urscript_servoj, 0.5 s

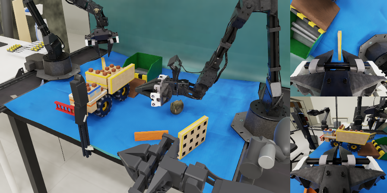R joints 16 15 57 1 -67 0, -115 -53 121, -26 96 -7, 96 26 0, 0. L joints 26 -20 46 0 61 76, 105 265 112, 2 -4 -100, -64 77 -4, 31. Camera -777 -448 546, 75 42 -51, 49 -87 0
servoj([0.2796, 0.2607, 0.9903, 0.0105, -1.1726, -0.0005]) # right
rq_move(255) # right
servoj([0.4599, -0.3442, 0.8052, 0.0075, 1.0677, 1.3296]) # left
rq_move(122) # left

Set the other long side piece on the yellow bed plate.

servoj([0.4743, -0.3096, 0.8244, 0.0049, 1.0602, 1.3325]) # left
rq_move(119) # left
